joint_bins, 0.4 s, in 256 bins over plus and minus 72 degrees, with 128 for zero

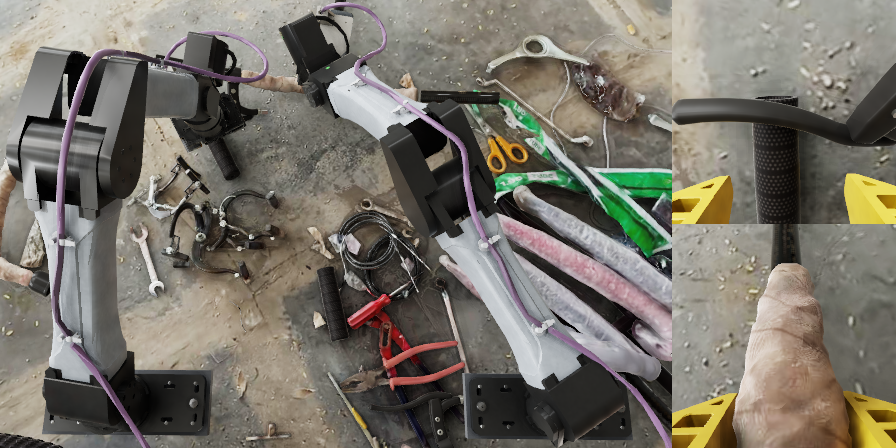R joints 32 173 136 -18 22 34, 578 21 66, 65 -3 -76, -13 -99 -7, 46. L joints -9 143 80 -13 -9 -35, 452 226 61, 26 11 -96, 47 -88 2, 54. Camera 54 5 921, 25 0 -97, 1 -100 0

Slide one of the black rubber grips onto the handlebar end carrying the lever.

128 128 127 128 128 128 0 128 128 128 128 127 127 149
